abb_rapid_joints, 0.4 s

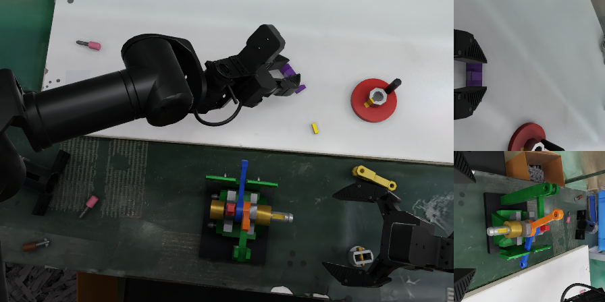R joints 47 -49 -29 -154 -16 36 67, 230 -155 114, 7 70 -71, 99 -10 0, 108. L joints -75 28 -93 -88 83 32 14, 540 -83 31, 44 -53 -73, -77 -64 0, 33. Camera 203 9 893, 18 2 -98, 9 -100 0
T_ROB_R: MoveAbsJ [46.5,-48.9,-29.2,-154.1,-15.7,35.9,66.7], vmax, fine, tool0;
T_ROB_R: g_MoveTo 107.7;
T_ROB_L: MoveAbsJ [-74.8,27.8,-93.3,-87.8,83.4,32.2,14.4], vmax, fine, tool0;
T_ROB_L: g_MoveTo 33.5;

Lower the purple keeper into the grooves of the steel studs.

T_ROB_R: g_MoveTo 107.8;
T_ROB_L: MoveAbsJ [-74.6,27.3,-93.3,-87.1,83.3,32.1,14.3], vmax, fine, tool0;
T_ROB_L: g_MoveTo 0.0;
